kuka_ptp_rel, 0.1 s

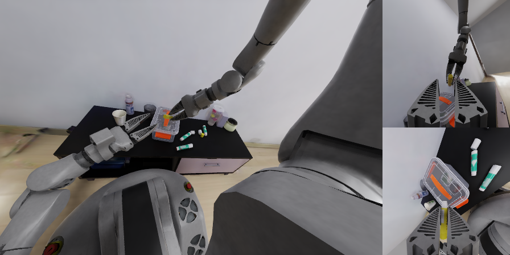R joints 104 4 150 -130 -129 -46 22, 455 -215 504, 44 40 -81, -82 -20 -54, 19. L joints 64 16 14 -106 -12 -22 -49, 418 -100 521, 36 -90 24, -87 -42 -26, 50. Base. Head -32 48. Camera 44 -7 873, 56 -50 -66, -43 -86 28

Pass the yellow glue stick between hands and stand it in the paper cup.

R: PTP_REL {A1 0.15, A2 0.15, A3 0.01, A4 -0.02, A5 1.18, A6 -0.51, A7 -0.71}
R: GRIP(0.0)
L: PTP_REL {A1 -0.53, A2 -0.09, A3 0.18, A4 0.41, A5 -0.05, A6 -0.16, A7 -0.34}
L: GRIP(50.4)
